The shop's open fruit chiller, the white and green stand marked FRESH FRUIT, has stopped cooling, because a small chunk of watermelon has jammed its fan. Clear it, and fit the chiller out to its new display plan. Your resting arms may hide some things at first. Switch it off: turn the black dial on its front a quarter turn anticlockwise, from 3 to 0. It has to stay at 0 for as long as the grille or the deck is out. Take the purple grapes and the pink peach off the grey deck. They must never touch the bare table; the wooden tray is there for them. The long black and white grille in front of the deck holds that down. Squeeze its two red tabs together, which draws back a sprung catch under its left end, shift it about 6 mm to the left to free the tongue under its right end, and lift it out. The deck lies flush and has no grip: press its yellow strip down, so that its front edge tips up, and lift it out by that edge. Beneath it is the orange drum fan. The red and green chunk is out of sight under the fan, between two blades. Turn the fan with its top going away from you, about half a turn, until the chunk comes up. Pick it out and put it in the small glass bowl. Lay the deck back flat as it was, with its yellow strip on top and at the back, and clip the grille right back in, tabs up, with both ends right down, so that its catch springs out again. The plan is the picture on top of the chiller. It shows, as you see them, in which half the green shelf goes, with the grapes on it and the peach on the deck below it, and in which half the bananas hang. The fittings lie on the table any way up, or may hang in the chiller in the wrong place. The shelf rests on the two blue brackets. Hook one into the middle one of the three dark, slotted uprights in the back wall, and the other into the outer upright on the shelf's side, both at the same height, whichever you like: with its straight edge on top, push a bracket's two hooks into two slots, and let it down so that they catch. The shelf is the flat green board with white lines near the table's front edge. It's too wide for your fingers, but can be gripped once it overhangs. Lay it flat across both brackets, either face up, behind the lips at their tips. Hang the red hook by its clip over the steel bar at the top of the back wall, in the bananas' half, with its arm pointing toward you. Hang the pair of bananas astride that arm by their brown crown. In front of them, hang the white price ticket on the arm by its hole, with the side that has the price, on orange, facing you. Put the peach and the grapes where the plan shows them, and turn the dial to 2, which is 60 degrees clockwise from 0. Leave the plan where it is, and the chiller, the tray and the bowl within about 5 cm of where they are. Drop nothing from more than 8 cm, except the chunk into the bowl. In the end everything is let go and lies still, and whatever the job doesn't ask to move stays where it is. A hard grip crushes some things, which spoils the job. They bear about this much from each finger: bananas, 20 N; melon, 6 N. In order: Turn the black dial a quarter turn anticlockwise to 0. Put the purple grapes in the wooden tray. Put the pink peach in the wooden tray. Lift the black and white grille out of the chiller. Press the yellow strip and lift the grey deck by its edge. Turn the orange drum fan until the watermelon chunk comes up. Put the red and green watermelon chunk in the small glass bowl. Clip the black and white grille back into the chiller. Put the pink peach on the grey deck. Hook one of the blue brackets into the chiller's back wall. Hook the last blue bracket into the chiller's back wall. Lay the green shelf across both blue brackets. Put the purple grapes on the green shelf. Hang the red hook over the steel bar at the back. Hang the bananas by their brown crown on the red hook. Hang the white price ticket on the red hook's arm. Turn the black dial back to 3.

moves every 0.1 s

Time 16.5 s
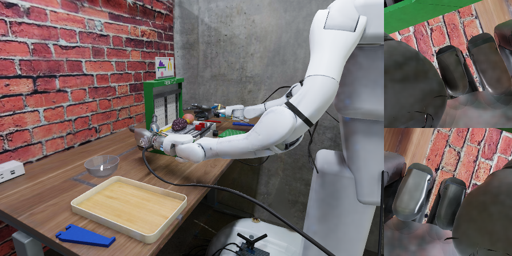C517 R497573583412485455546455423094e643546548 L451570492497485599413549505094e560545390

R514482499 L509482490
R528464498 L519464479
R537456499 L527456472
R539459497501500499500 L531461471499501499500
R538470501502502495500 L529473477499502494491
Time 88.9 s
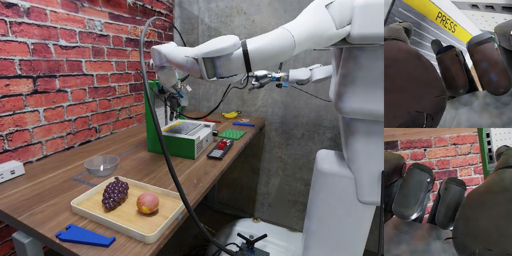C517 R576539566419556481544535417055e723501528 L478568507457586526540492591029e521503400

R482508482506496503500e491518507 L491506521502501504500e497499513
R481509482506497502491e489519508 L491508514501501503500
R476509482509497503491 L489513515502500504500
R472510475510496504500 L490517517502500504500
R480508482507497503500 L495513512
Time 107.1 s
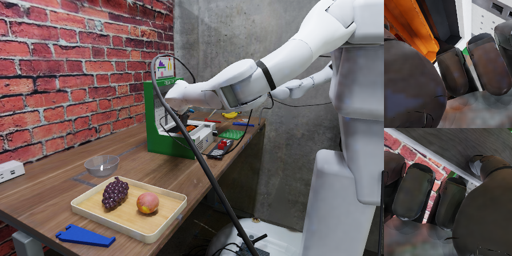C517 R549554560424563515559577475003e697511558 L488581514472588539500459591077e531518389

L495511502
L490505504
L485501506
L483499506
L484499506
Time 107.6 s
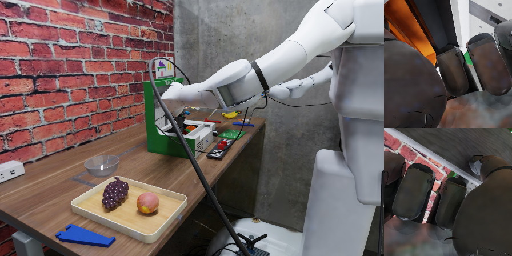C517 R549554560424563515559577475003e697511558 L483583516473588539500459591077e530518394

L484499506
L492490502
L501480498
L505470497
L505466497
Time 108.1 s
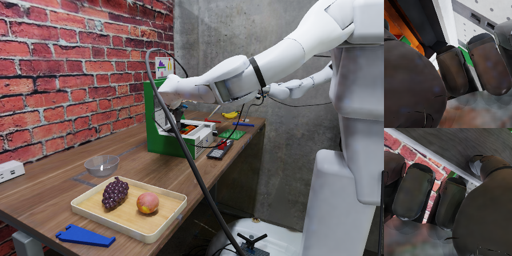C517 R549554560424563515559577475003e697511558 L482575517473588539499460591077e528515394

L503479498
L501491499
hold
hold
hold
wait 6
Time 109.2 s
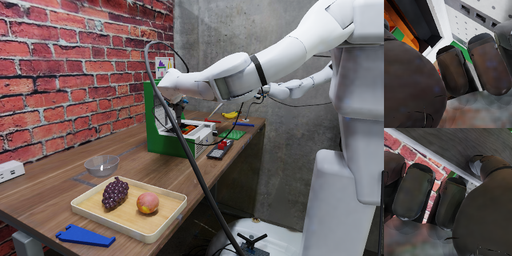C517 R549554560424563515559577475003e697511558 L482571516473588539500459591077e528514392

L510501495494499501481
L520502491487498501481
L527500490485498502469
L527499491485498503479
L524500492486499503494
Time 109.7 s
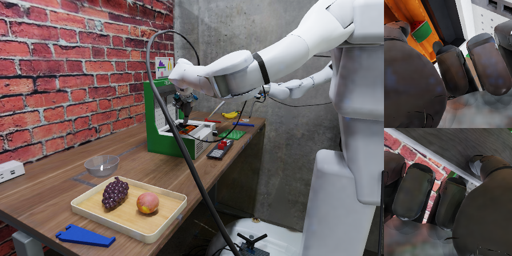C517 R549554560424563515559577475003e697511558 L492573511470594516496482598036e528513389

L521499494488499502500
L517498496491499502500
L510497500496500502500
L508499500496500501500
L508499498495499501500
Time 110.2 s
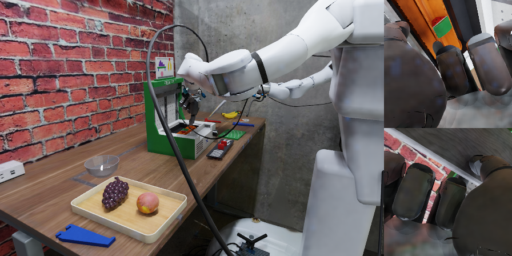C517 R549554560424563515559577475003e697511558 L498573508467594502494496600036e527512390

L509498500496500501500
L508498500496500501500
L506499500496500501500
L507499500497500501500
L507499500497499501500
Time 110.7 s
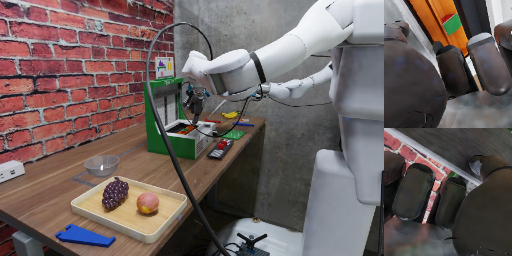C517 R549554560424563515559577475003e697511558 L501573507466594496494502600036e527512392

L504499501
L502498502
L500498502
L499499502
L499499501
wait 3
L493500510501508499500
L486501518501515499500
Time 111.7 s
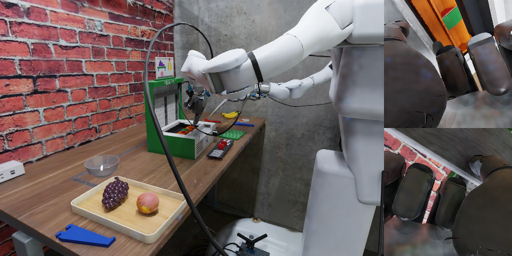C517 R549554560424563515559577475003e697511558 L502573509466594498501503600036e525511396

L479500521501516500500
L480499522501516499500
L481500522501517499500
L480499523501517499500
L484503521501515499500
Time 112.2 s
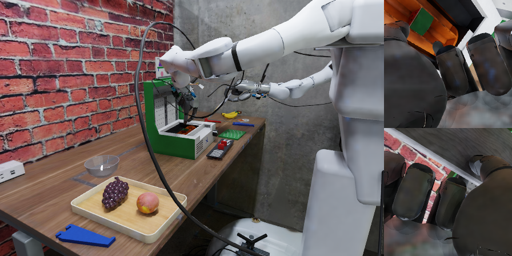C517 R549554560424563515559577475003e697511558 L492575520468594511531500595036e520503415

L487507518500512499500
L494515509500507499500
L499518503
L500519499
L502514499
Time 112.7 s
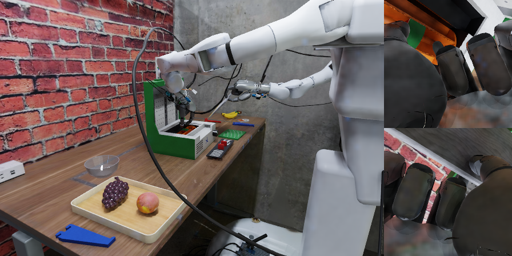C517 R549554560424563515559577475003e697511558 L489581524469594514539499592036e520500425

L502512499
L502511499
L502512499
L502508499
L502508499
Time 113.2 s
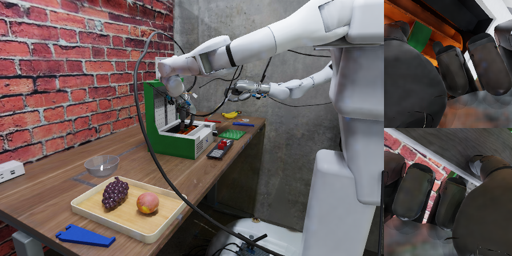C517 R549554560424563515559577475003e697511558 L490585524469594514539499592036e521501426

L501509499
L502510499
L502508499
L502505499
L501504499
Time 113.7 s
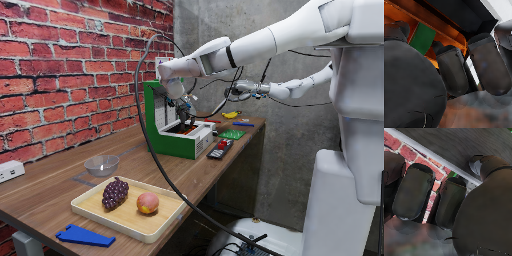C517 R549554560424563515559577475003e697511558 L490587524469594514539499592036e521502426

L501503499
L501502499
L501502499
L501502499
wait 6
L500501500499500500490
L500501500499500500490
hold
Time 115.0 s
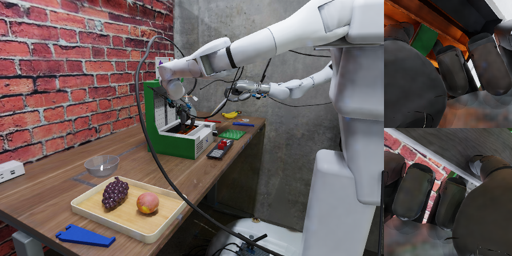C517 R549554560424563515559577475003e697511558 L490588523470594513539500592027e521502427

L499498500
L499498500
hold
L499499501500500500495
L500499500500500500495
hold
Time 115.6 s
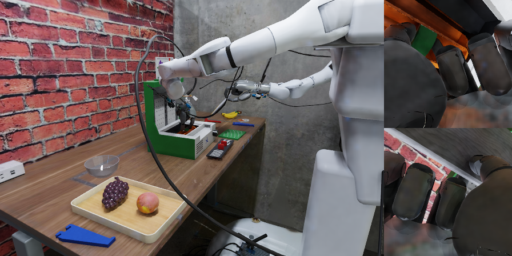C517 R549554560424563515559577475003e697511558 L490588523469594513539500592023e521502427

hold
hold
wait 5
L500496500
L500492501
L498485501
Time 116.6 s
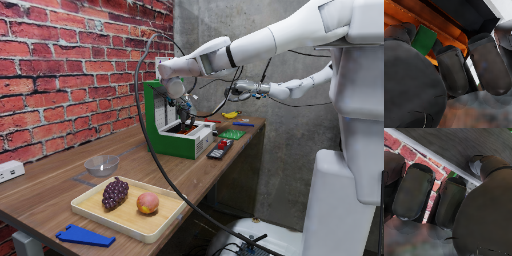C517 R549554560424563515559577475003e697511558 L491586523470595513539500592023e521501426

L497480501
L496475502
L497473502
L497482502
L497492501
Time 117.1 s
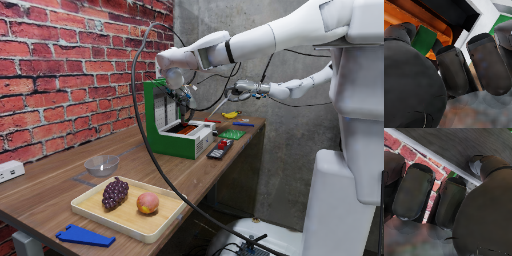C517 R549554560424563515559577475003e697511558 L490577524470595513539500592023e519498425

L498499500
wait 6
L496497486501494499500
L491494471502489498500
L488495461502487498500
L488496461501487498500
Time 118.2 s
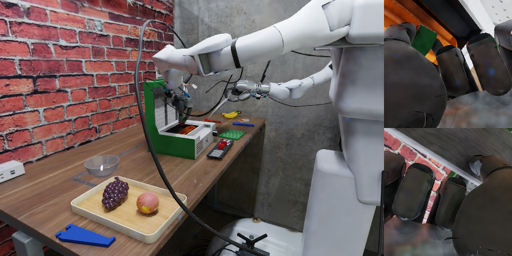C517 R549554560424563515559577475003e697511558 L486574514470595510526497597023e519501412

L489495463501487498500
L488495465501488498500
L487495465500487498500
L487494465500486498500
L488495468500488498500
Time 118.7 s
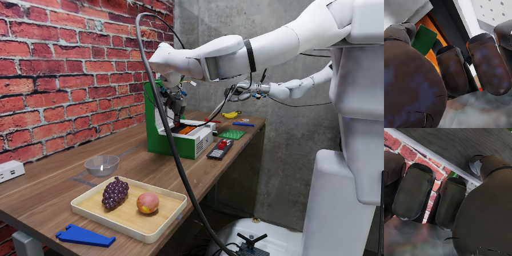C517 R549554560424563515559577475003e697511558 L481570499472596506505496600023e522504395

L487496467499487498500
L486494466499485497500
L487495471499488498500
L486496471498488498500
L486494470498485497500
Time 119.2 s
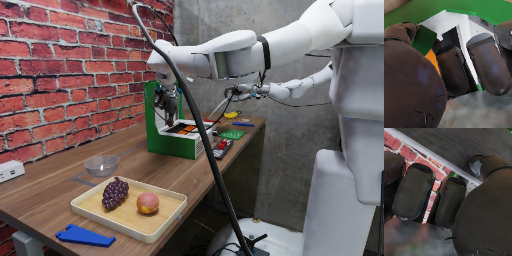C517 R549554560424563515559577475003e697511558 L475567485477597499483497599023e526502383

L487495475498488499500
L487496475498488499500
L486494472499485497500
L488496477499488498500
L487496478498488498500
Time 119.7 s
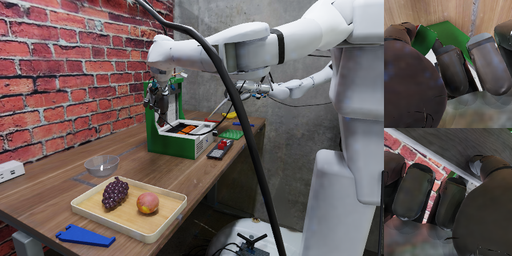C517 R549554560424563515559577475003e697511558 L468564472481598491460500592023e530499375

L486494476498485497500
L480492470498481497500
L481493471499481497500
L482494473499481496500
L482495474499481496500
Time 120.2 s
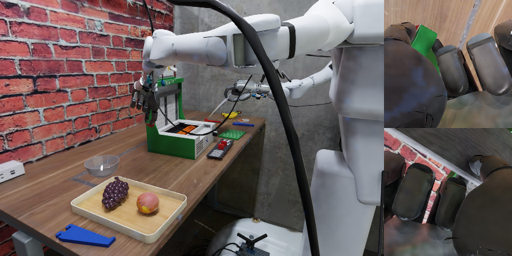C517 R549554560424563515559577475003e697511558 L458560459492598485432506573023e532496370

L481494477499481496500
L482495478499482496500e502505499
L482495480500482496500e502507501
L482496482502482496500
L490498489501489497500
